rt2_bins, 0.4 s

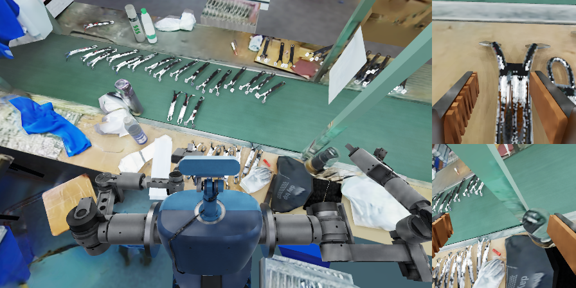R 239 -491 412, 79 0 -62, -34 -84 -42, 68. L 403 104 38, 70 -14 -70, -19 -98 0, 35. Camera -26 -15 1078, 40 0 -92, 0 -100 0

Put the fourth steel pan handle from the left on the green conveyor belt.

0 128 128 128 128 128 128 0 109 128 121 126 128 120 124
